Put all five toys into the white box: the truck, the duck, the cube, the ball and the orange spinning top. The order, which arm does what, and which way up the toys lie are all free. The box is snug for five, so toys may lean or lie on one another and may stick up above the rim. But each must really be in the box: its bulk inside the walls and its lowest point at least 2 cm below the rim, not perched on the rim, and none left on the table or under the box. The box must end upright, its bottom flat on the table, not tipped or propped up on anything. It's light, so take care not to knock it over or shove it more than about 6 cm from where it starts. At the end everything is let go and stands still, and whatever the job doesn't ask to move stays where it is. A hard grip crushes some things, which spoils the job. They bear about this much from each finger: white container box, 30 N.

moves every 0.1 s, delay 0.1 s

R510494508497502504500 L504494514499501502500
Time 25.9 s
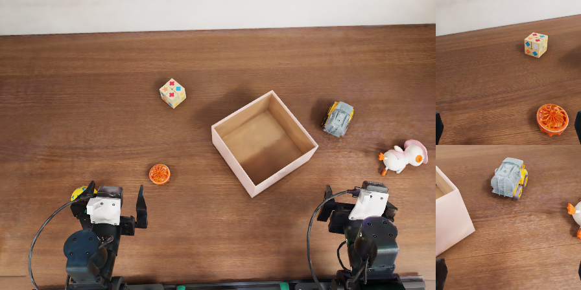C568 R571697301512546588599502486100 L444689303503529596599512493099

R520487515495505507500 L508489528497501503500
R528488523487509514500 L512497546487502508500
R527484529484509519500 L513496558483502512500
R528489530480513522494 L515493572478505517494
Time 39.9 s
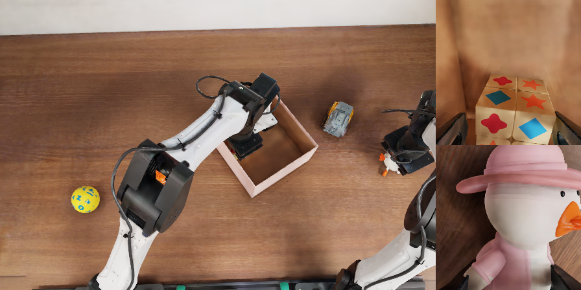C568 R611721325513599506542500409048 L510717336497600508556509417062

R487461508504500498492 L505446504505500496500
R473444509504499497490 L505426503506500495500
R463432514507498495490 L504416502506500495500
R451425518508498494490 L481426490503502497500
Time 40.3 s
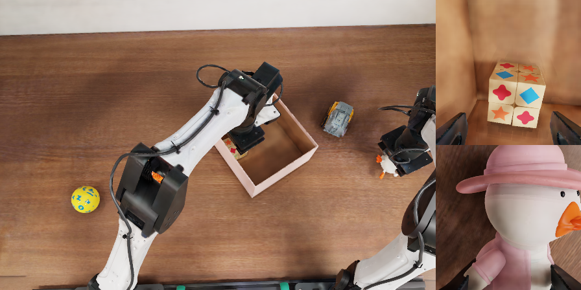C568 R605715323510599501543497410048 L510704336497600508556509417062

R444425515507499493490 L459442481500504498500
R436438512504499493490 L437466474497507499506
R432448511503500493490 L421486473495508500506
R428457510503501493490 L419507472494509500510
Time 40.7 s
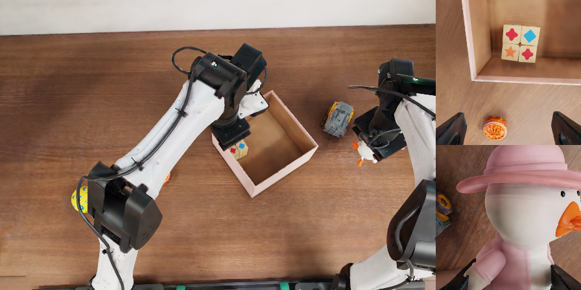C568 R583697325512599499549493413048 L497686331499600509554509416066

R425463510504501494490 L424518471493511500507
R425476509503502494490 L436526471493512500508
R426486508501503495490 L447529474494512499505
R434491507502504495490 L463524478497510499500
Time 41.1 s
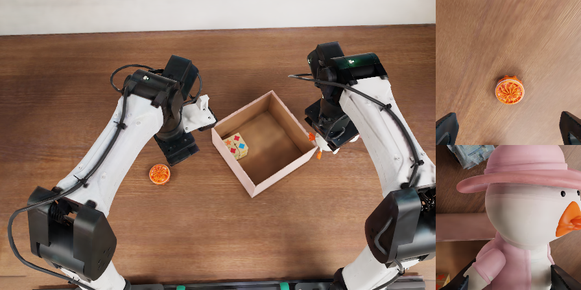C568 R556687327516599497554489417048 L472691324498600505551505414077

R440492507503504496490 L474517482499508498500
R455487506505504497490 L484517485497507499500
R465482507506504499490 L488522487494505500500
R479491504505503498490 L493519489494503500500
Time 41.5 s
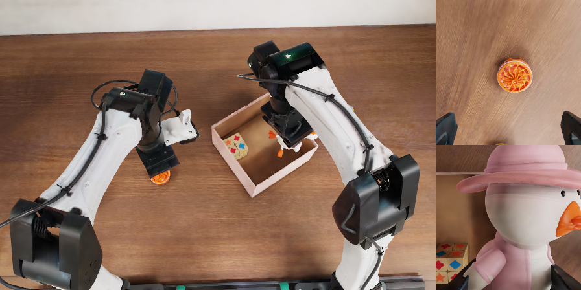C568 R537687328518598495553486417048 L463697321499600504545504411078

R485504500502502497490 L495515490494502499500
R492506499501501497490 L497512491495502499500
R495504499 L497512492495501499500
R498500499 L497512492495501500500
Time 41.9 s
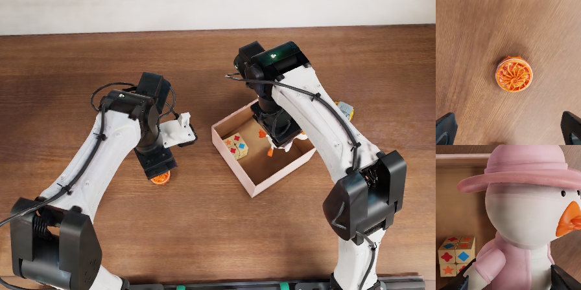C568 R533687328519598495551486415048 L463698321499600503544503410078

R498499499 L497512491495501500500
R499499498 L498509493496501500500
R499499498 L499506496
R499499499 L500503498
